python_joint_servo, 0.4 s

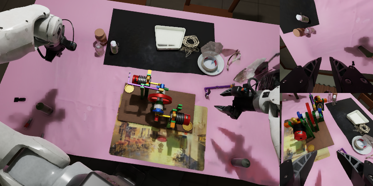R joints 4 -47 -12 -60 42 6 74, 519 -176 206, -2 54 -84, 100 5 1, 56. L joints -85 -44 108 -104 -36 20 -52, 345 506 267, 11 28 -95, -95 -24 -19, 23. Camera 152 -5 960, 28 17 -95, 53 -85 0
right.servo_j([0.061, -0.816, -0.211, -1.054, 0.727, 0.102, 1.295])
right.gripper.move(0.056)
left.servo_j([-1.489, -0.759, 1.891, -1.821, -0.624, 0.347, -0.909])
left.gripper.move(0.023)

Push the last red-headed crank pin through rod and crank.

right.gripper.move(0.055)
left.servo_j([-1.285, -0.862, 2.141, -1.820, -0.968, 0.122, -0.787])
left.gripper.move(0.022)
